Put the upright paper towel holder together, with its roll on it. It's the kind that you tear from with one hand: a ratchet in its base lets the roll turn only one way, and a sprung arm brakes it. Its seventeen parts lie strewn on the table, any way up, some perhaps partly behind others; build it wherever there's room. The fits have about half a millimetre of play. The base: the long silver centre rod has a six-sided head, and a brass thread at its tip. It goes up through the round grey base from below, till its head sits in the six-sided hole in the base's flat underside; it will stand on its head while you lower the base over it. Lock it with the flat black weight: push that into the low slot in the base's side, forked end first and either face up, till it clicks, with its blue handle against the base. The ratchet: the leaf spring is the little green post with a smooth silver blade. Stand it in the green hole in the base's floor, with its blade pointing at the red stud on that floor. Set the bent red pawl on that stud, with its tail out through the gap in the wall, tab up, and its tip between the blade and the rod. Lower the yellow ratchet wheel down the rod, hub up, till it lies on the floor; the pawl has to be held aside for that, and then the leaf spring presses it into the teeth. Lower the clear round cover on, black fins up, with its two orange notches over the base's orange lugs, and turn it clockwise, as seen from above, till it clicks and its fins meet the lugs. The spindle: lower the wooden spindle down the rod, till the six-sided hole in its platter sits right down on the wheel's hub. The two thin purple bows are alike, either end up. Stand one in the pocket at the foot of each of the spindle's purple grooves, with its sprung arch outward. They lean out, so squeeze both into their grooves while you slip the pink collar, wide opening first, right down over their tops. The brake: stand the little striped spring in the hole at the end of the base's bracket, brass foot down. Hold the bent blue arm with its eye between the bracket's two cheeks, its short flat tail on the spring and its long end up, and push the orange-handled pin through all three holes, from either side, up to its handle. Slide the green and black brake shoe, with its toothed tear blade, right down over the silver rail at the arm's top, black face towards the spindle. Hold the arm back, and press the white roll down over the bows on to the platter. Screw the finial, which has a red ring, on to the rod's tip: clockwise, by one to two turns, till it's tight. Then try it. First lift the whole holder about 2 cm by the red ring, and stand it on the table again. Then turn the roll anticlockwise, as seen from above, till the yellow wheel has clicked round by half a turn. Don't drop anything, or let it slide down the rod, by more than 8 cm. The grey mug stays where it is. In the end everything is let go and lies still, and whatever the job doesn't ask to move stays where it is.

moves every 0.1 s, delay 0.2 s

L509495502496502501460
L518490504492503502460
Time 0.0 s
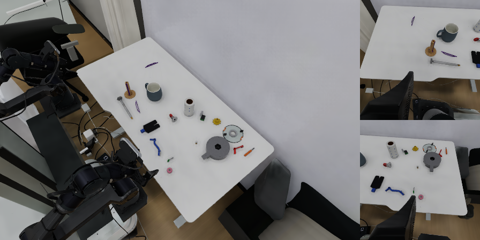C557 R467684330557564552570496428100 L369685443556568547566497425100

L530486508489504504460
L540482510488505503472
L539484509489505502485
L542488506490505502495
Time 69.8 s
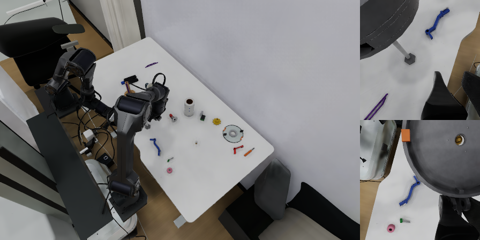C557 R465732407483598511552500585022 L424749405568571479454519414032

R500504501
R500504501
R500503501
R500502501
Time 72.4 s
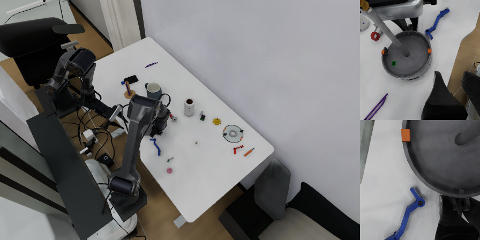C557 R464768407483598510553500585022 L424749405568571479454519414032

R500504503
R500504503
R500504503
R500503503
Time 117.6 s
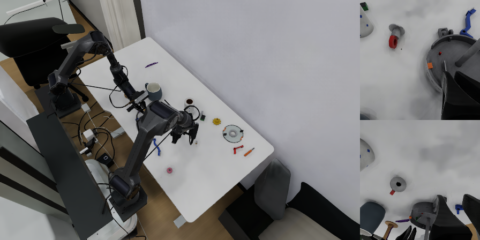C557 R493755399483593532477527407029 L448758429556565449434499425009

R576498488500494467500 L498499499
R577504487500494467500
R577509485498493467500
R577512483497493466500
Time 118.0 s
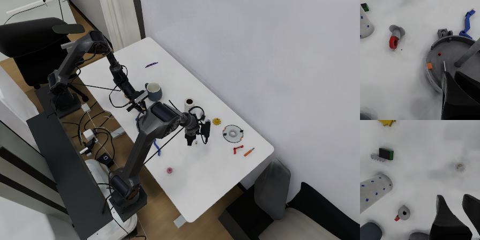C557 R514754395511594532494533406029 L448757429556565449434499425009

R578509481494493465500
R579506480493492464500
R578501477491492462500
R577497476491492461500
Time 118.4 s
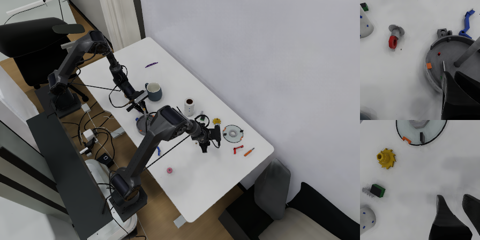C557 R536761389538588529512527404029 L448757429556565449434499425009

R567492480492491463500
R558489485493490467500
R539488493497493477500
R524488499499496486500
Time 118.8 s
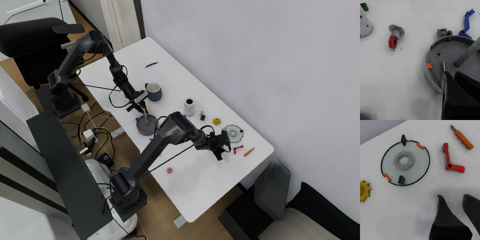C557 R555763381564572526527511404029 L448757429556565449434499425009

R514489503500498492500
R511489504501499494500
R510490503501499494500
R509490503501499495500
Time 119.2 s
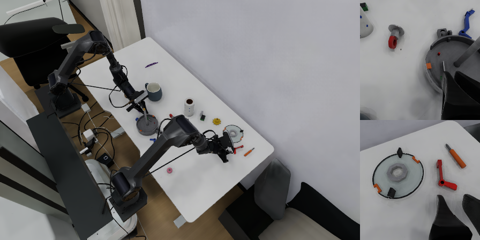C557 R559763380569568527530507405029 L448757429556565449434499425009

R508492502501499496500
R505495501
R503497500
R501498500
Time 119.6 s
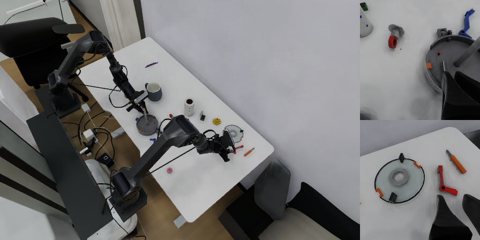C557 R561761381571565528532507405029 L448757429556565449434499425009

hold
hold
R507502502
R514504504
R520508506
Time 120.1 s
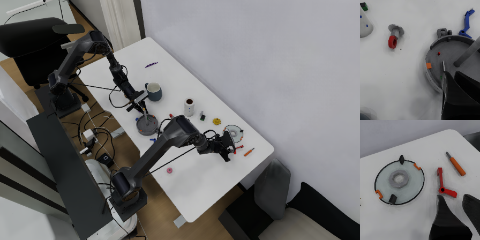C557 R562760381571564529532507405029 L448757429556565449434499425009

R519513506498500502500
R516515505498500503500
R512515504498500503500
R509514502499501503500
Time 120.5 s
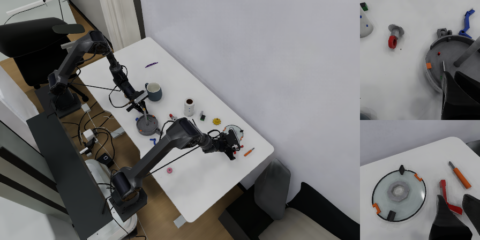C557 R569762384572562529533507406029 L448757429556565449434499425009

R506512501499501503500
R505511501499501503500
R503510501499501503500
R503510501
